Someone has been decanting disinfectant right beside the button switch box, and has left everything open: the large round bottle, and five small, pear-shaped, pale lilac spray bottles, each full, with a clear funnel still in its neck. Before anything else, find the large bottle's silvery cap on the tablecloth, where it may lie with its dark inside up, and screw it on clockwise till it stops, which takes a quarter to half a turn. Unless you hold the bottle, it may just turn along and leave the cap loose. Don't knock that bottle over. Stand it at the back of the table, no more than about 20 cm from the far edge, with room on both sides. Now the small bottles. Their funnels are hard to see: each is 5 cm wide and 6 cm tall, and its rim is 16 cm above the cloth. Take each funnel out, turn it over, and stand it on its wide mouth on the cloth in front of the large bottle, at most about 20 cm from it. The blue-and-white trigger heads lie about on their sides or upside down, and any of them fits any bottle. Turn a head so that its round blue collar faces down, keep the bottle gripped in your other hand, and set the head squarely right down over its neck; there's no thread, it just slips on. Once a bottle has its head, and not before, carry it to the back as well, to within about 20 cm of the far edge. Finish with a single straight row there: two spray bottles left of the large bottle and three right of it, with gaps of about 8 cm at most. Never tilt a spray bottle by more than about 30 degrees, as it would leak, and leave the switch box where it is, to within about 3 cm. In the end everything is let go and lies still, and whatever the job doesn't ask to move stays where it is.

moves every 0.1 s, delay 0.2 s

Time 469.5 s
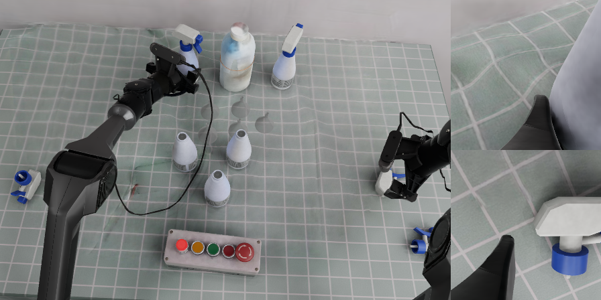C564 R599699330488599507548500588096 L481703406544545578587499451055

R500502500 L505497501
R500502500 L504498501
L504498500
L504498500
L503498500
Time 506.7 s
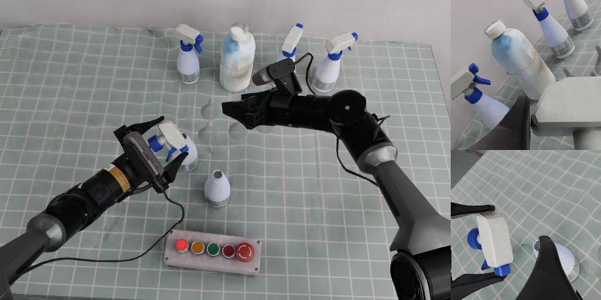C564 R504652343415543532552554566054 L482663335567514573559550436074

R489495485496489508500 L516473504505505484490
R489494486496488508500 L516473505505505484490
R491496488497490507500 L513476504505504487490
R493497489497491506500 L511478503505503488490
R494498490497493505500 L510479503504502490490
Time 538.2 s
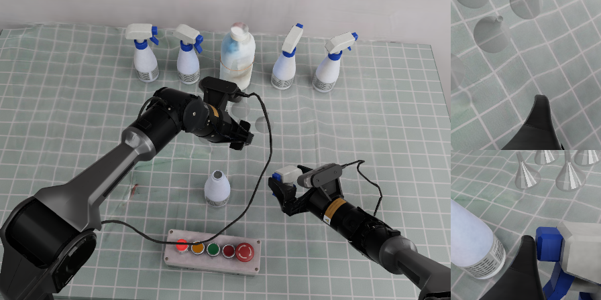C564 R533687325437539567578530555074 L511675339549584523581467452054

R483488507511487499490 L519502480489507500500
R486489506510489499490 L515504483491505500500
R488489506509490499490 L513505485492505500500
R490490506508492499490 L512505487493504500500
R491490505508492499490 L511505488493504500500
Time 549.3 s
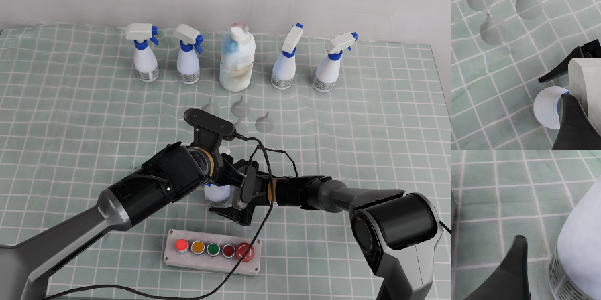C564 R497704321412544514516500599082 L500664321525584548590498457026

R499498503 L501506501
R500498503 L501506501
R500498503 L501505501
R500498502 L500503501
R500499502499501501464
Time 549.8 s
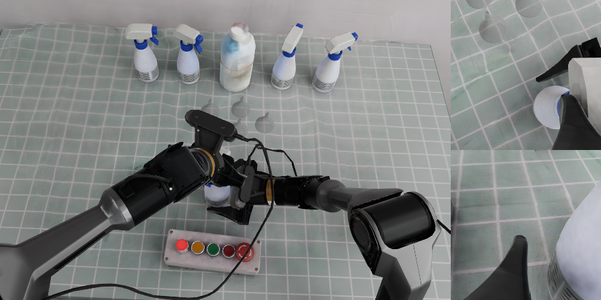C564 R497704322412544515517500599082 L500665321524585548590499457026

R500499501499501500464
R500499501500500500477
R500500500500500500491
R500499500500500500491
R500499500500500500491
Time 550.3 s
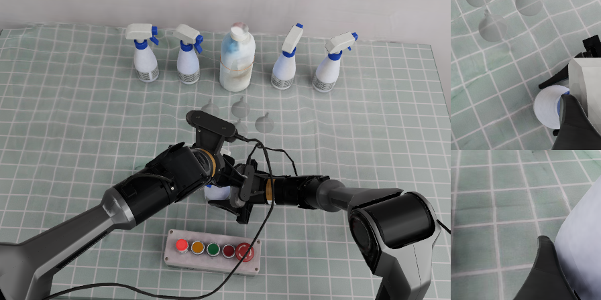C564 R497704322411544516517500598055 L500666321523585548590499457026

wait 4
L500500499
L499501498
L499505498
L500508498
L500509499
L500508499
L500508499
L500507499
L500507499
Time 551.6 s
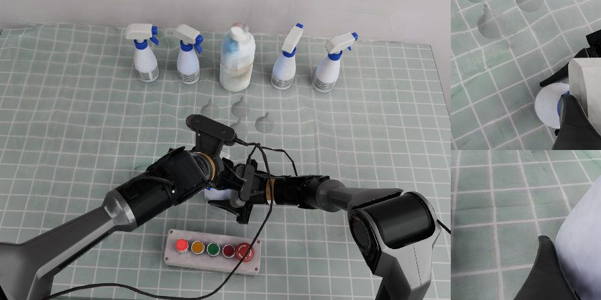C564 R497704322412544516517500598055 L500669321523585548590499457026

L500507500
L501508500
L501508500
L500509500
L500510499
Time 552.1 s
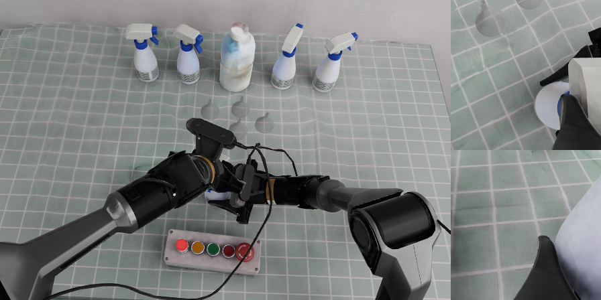C564 R497704322412544516518500598055 L500671321524584548590499457026

L499510499
L499508499
L499505499
L499504499
L499503499
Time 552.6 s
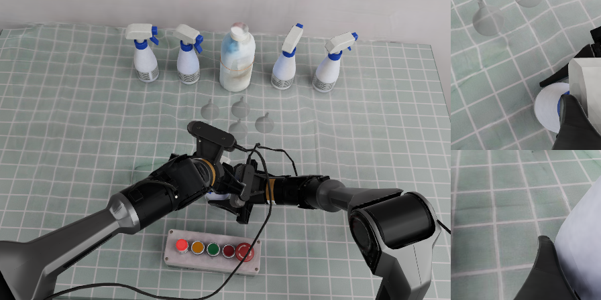C564 R497704322412544516517500598055 L500674321524584548590499457026

L499502499
L499502499
L499502499
L499502499
L499502499
L499502499
L499502499
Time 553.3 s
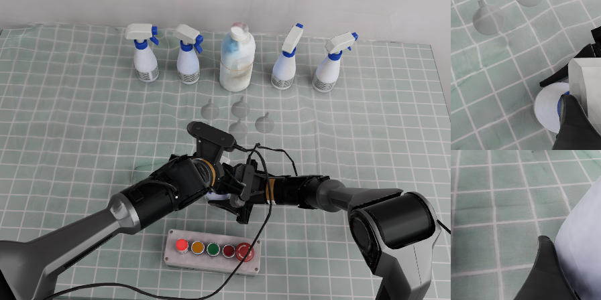C564 R497704322412544516517500598055 L500674321524584548590498457026

L499501499
L499501499
L499502499
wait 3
L499501499500500500520
L499501499500500500520
L500500500500500500514
L502495502
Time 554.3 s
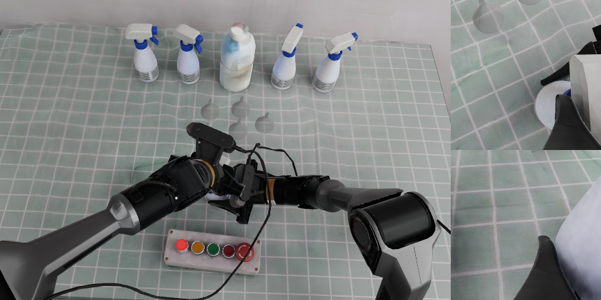C564 R497704322412544516517500598055 L499676320523585547590499457043

L503494502
L503494502
L502495502
L502496501
L501498500
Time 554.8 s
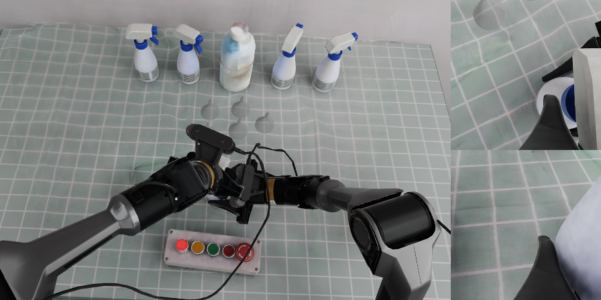C564 R497704322412544516517500598055 L500675321523585548590499457044

L501498500
L500497500
L500497499
L500497499
L499497498
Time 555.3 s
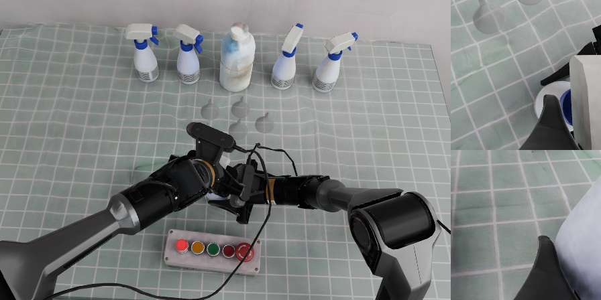C564 R497704322412544516517500598055 L500674321524584548591499458044

L499497497
L499497497
L499496497
L499495496
L500494496
